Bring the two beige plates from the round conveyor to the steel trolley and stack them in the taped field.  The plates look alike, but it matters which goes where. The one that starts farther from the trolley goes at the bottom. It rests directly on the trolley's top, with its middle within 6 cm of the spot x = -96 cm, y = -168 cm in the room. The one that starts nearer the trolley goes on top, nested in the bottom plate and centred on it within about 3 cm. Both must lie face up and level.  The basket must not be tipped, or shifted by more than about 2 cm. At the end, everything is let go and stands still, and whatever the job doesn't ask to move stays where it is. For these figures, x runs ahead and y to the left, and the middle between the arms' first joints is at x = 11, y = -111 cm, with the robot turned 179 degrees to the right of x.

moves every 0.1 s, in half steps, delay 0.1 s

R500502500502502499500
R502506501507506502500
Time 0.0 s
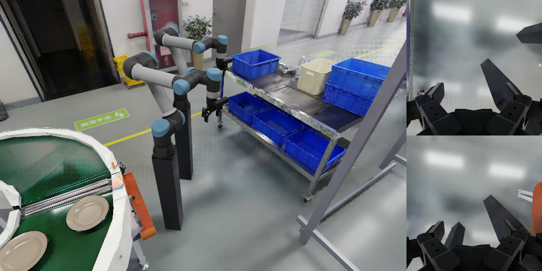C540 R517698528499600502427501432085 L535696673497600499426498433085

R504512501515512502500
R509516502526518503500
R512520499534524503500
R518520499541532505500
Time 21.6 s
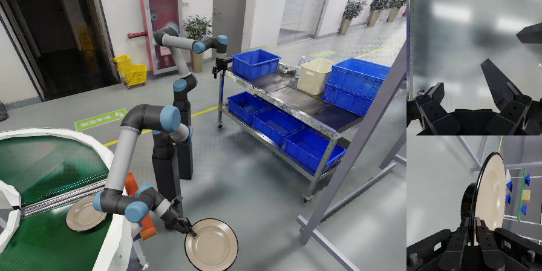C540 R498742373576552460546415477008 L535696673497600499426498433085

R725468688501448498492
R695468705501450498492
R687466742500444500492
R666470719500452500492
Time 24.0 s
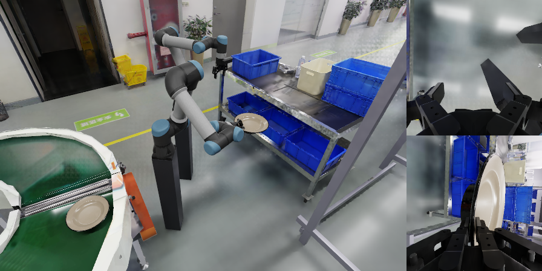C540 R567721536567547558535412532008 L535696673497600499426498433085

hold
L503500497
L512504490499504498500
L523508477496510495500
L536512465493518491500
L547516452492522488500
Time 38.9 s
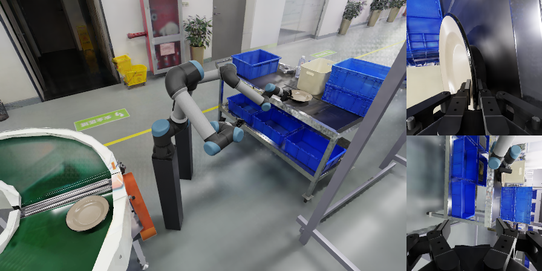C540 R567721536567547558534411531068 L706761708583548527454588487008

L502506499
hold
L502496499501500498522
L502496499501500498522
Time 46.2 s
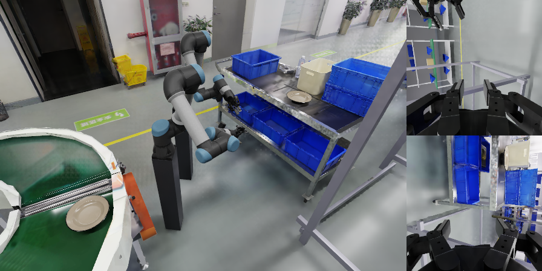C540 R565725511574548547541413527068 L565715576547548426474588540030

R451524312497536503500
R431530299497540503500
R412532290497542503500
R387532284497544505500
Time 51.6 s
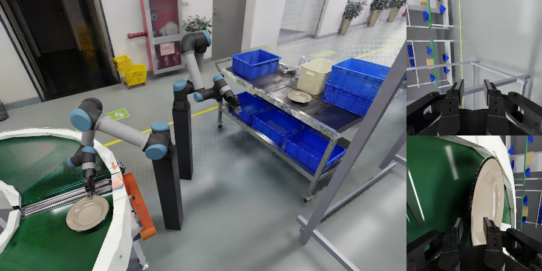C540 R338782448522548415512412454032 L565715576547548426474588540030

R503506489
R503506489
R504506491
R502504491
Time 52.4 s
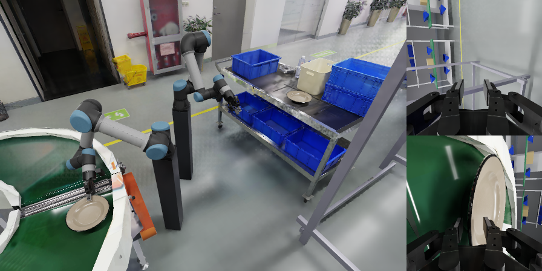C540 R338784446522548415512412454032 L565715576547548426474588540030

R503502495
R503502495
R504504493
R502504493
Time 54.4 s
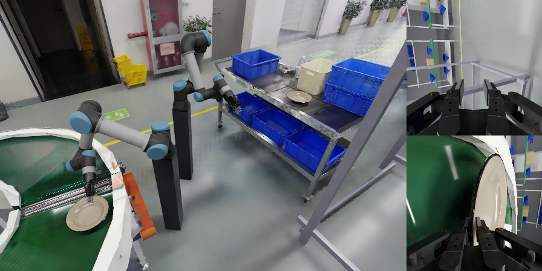C540 R339785444522548415512412454009 L565715576547548426474588540030

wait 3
R500488500
R500476500
R500464500
R500464500
R499464498
R498470499
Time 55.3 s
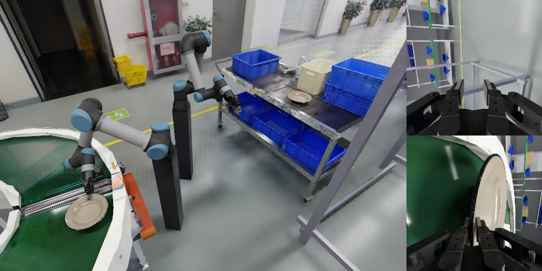C540 R339780444522548415512412453009 L565715576547548426474588540030

R498468499
R500466500
R500462500
R500462500
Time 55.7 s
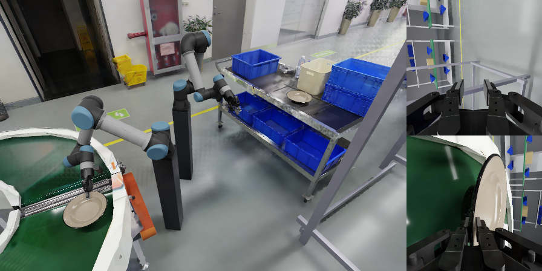C540 R339774444522548415512412453009 L565715576547548426474588540030

R498462501
R500468500
R498482501
R498492501
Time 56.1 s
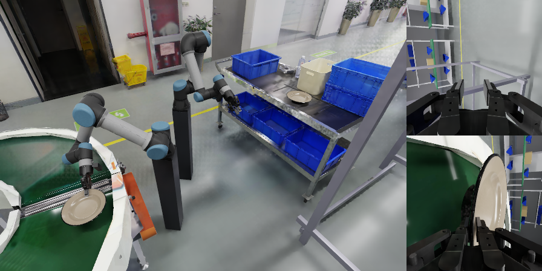C540 R339769444522548415512412453009 L565715576547548426474588540030

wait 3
R503496495500498500491
R514494484500496500491
R531490464500490500491
R553486446500486500491
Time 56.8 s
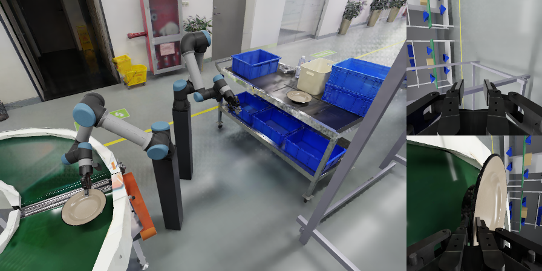C540 R341768441524548416513412454009 L565715576547548426474588540030

R575482427500480500491
R596478415500476500491
R618474404501472502491
R640472398501468502491
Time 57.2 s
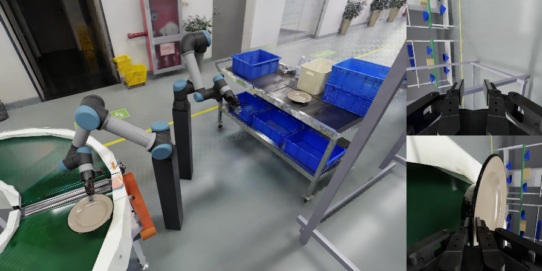C540 R357765427536548420519412456009 L565715576547548426474588540030

R664468396501464502491
R686466400500460500491
R709462408500458500491
R729460421500456500491
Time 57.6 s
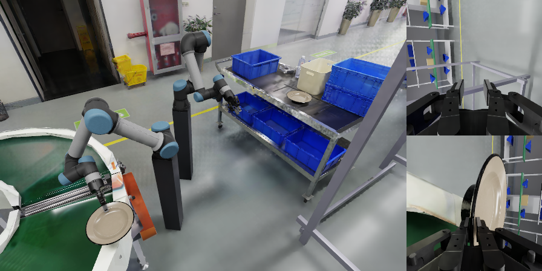C540 R389759409553549431530413461009 L565715576547548426474588540030

R748458436501454502491
R765458459501450502491
R776456483501448502491
R785456509500448500491
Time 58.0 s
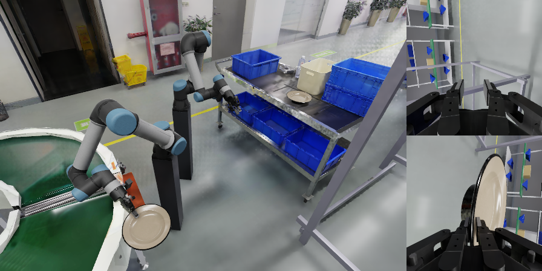C540 R435751401571550450541413472009 L565715576547548426474588540030

R787454538500448500491
R787454567500448500491
R779454598500446500491
R770456625498446501491
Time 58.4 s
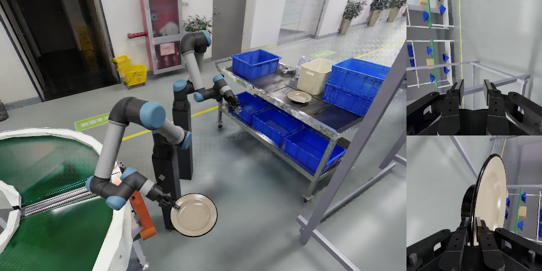C540 R486743411583550476548413486009 L565715576547548426474588540030

R754456651498446499491
R736456673499448498491
R712456692499448498491
R687458707500450500491
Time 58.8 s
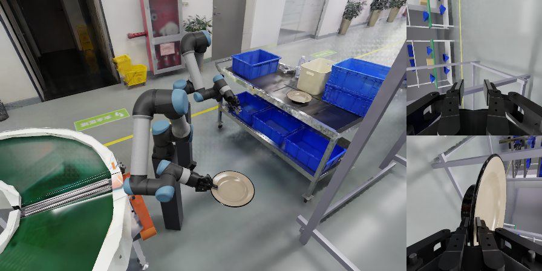C540 R530736440587550504549413503009 L565715576547548426474588540030

R660460715499450498491
R637464719499454498491
R611466718499456498491
R587468714500458500491
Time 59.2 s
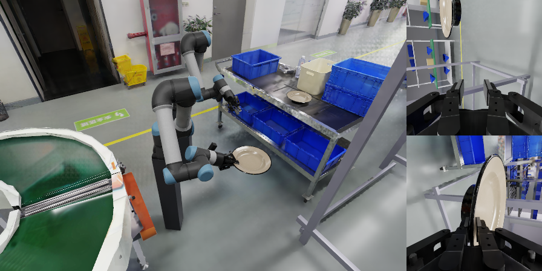C540 R553730474583549527546413516009 L565715576547548426474588540030

R564470704502460499491
R545474691501464498491
R530476672501468498491
R518478653499472498491
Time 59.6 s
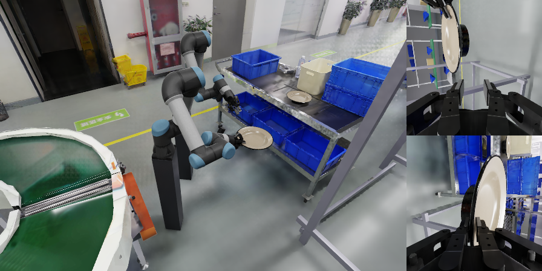C540 R565724513573548548540412527009 L565715576547548426474588540030

R509482628500476500491
R504486603500482500491
R500490575502486499491
R498494546502492499491
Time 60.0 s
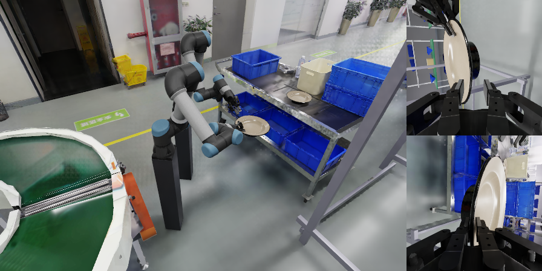C540 R567721533567548557536412532009 L565715576547548426474588540030

R500498521
R500500506
hold
hold
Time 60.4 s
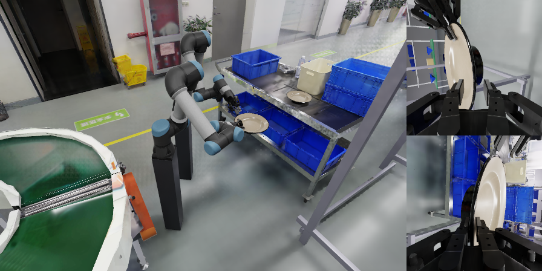C540 R566721536566548558535412532009 L565715576547548426474588540030

hold
L506504492
L511510487
L515512481
L514512484499500502500
L514508484
L513508486
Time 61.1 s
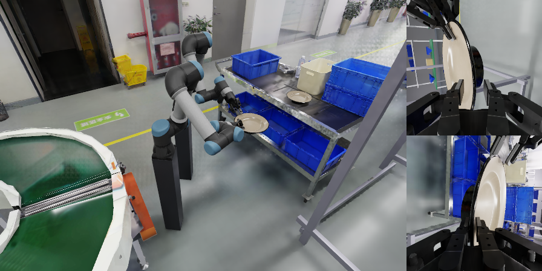C540 R567721536566548558535412532009 L567717573547548426473588540030

L511506489
L509506489
L509504489
L509504489
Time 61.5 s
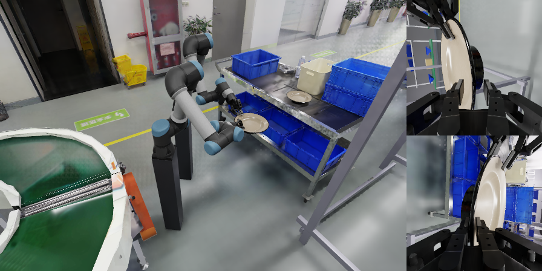C540 R567721536566548558535412532009 L569719571547548426473587540030

L507504490
L506504490
L506502492
L506502492
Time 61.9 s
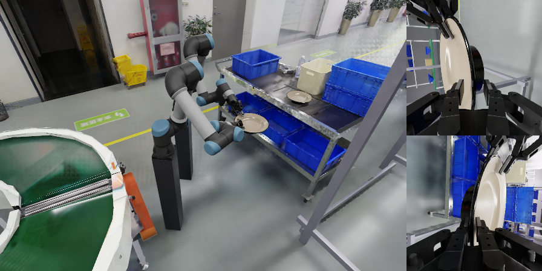C540 R567721536566548558535412532009 L570720569547548426473587540030

L506502492
L504502493
L504500493
L505500495
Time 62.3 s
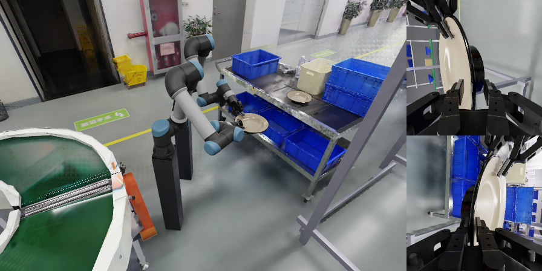C540 R567721536566548558535412532009 L570720568547548426473587540030

L505500495
L503500495
L502500493
L504500493
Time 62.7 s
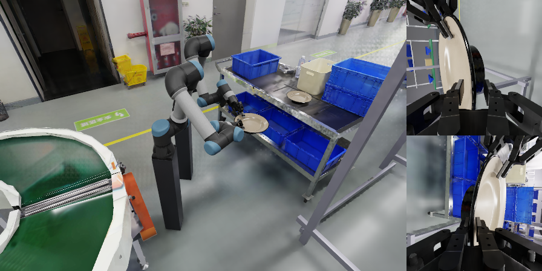C540 R567721536566548558535412532009 L571721568547548426473588540030

L504502493
L505500495
L503502495
L503500495
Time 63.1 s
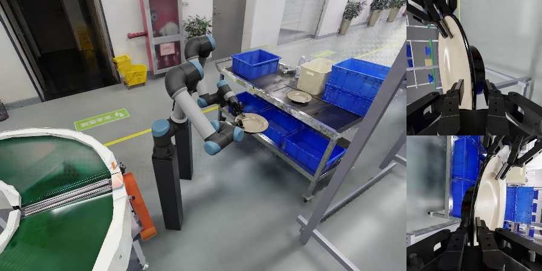C540 R567721536566548558535412532009 L571721567547548426473588540030

L503502495
L503498495500500500470
L503500497500500500470
L501498498500500500472
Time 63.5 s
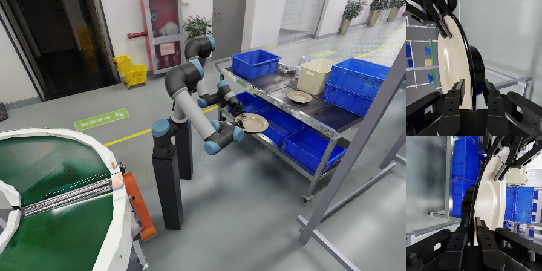C540 R567721536566548558535412532009 L572722566547549426473587540020

L501498498500500500488
L499498498500500500492
L499498498500500500492
L500498500500500500492
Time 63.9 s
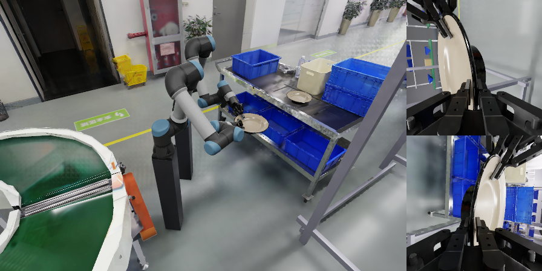C540 R567721536566548558535412532009 L572722566547549426473587540008

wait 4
R501500502500500500540
R501500502500500500540
R500500500500500500540
R499500498498500501540
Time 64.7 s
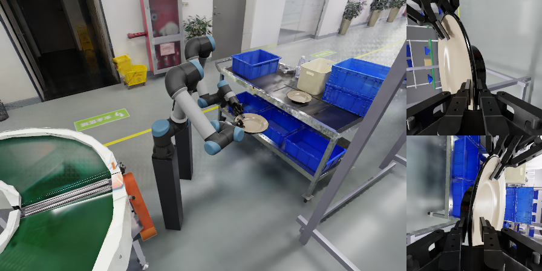C540 R567721536566547558535412532033 L572722566547549426473587541008

R499500498498500501540
R500500500498500501539
R502500499500500500527
R502500499500500500515
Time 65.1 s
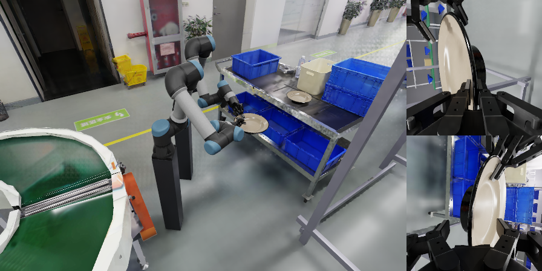C540 R566721536566548558535412532076 L572722566547549426473587541008

hold
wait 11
L513500501500498500492
L545502506500490500492
L598508516500480500492
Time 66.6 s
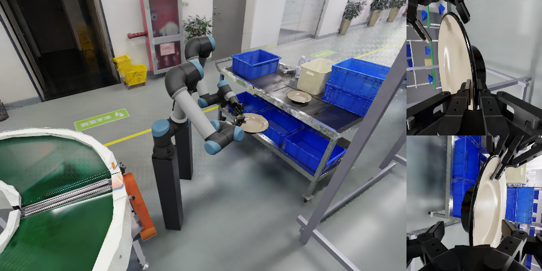C540 R567721536566548558535412532085 L574721566548548427473588540008

L650516532501468502492
L698522554502460501492
L733528584502452501492
L762534619502446501492
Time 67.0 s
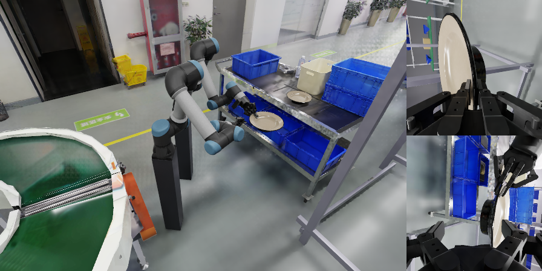C540 R567721536566548558535412532085 L606723574563548439464587533008

L777540657501440502492
L682532615501460502492
L679536641501458502492
L693542683501452504492
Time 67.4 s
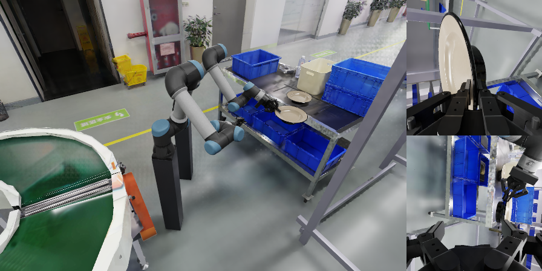C540 R567721536566548558535412532085 L643727595577549459457587522008

L671538666501456502492
L656542687501456502492
L653546719502454501492
L637540698501458502492
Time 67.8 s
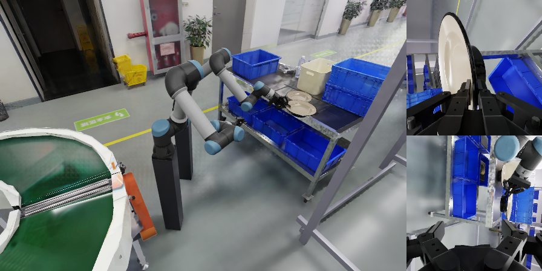C540 R567721536566548558535412532085 L677733631586549484452587507008

L610544706501460502492
L599546726500458500492
L588540702502464499492
L562540690502466501492
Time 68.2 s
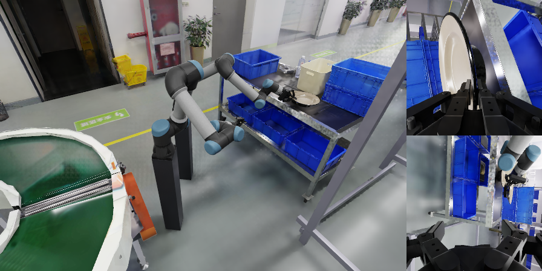C540 R567721536566548558535412532085 L697739670587548507452588495008

L549540688501468502492
L555544734501460502492
L532538680500470500492
L515528612501482502492
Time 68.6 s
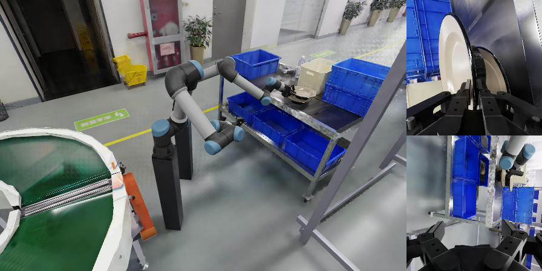C540 R567721536566548558535412532085 L705743702585548523454588487008

L504522553501492502492
L500514516
L499512504
L499512504
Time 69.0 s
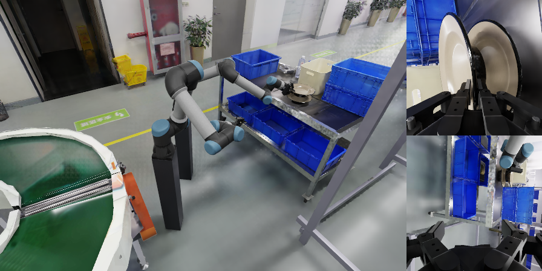C540 R567721536566548558535412532085 L706744708584548526454588485008

L497512505
L497512505
L499508502
L499506502
L501504502
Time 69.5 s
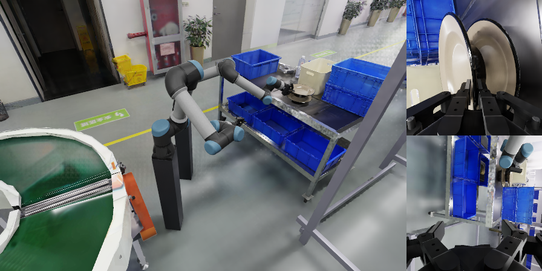C540 R567721536566548558535412532085 L706746708583549526454587485008

hold
hold
hold
hold
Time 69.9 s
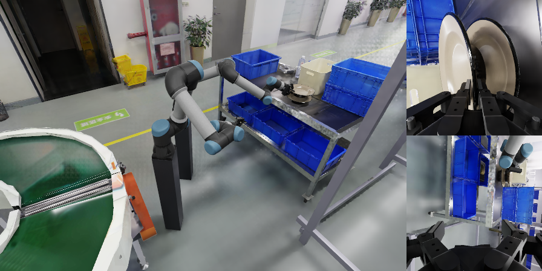C540 R567721536566548558535412532085 L706746709583549526454587485008

L498512501
L498524501
L498534501
L500534500
L500528500
L502520499
